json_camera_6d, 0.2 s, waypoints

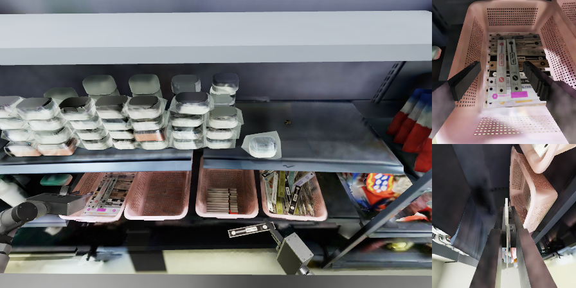R 186 288 754, -46 -57 68, 2 76 65, 3. L -552 206 859, 8 -4 100, 99 7 -8, 54. Base. Camera 871, 0 -71 -70
{"right": {"position": [0.186, 0.288, 0.754], "rotation": [0.888, -0.311, 0.338, 0.019, 0.761, 0.649], "gripper": 0.003}, "left": {"position": [-0.552, 0.206, 0.859], "rotation": [0.068, -0.997, -0.041, 0.994, 0.071, -0.081], "gripper": 0.054}, "base": [0.000, 0.000, 0.000]}

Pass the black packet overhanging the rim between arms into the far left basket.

{"right": {"position": [0.133, 0.296, 0.733], "rotation": [0.879, -0.334, 0.339, 0.012, 0.728, 0.685], "gripper": 0.000}, "left": {"position": [-0.552, 0.206, 0.859], "rotation": [0.068, -0.997, -0.041, 0.994, 0.071, -0.081], "gripper": 0.054}, "base": [0.000, 0.000, 0.000]}
